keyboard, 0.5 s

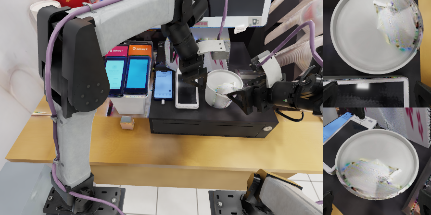R 222 357 342, -48 56 68, 82 2 57, 82. L 113 356 402, 49 87 -4, -7 -1 -100, 83. Camera 561, -2 79 62, 100 2 0

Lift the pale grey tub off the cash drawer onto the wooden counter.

R> a6 f28 w19 q4 L> d22 f26 w3 e3 x1
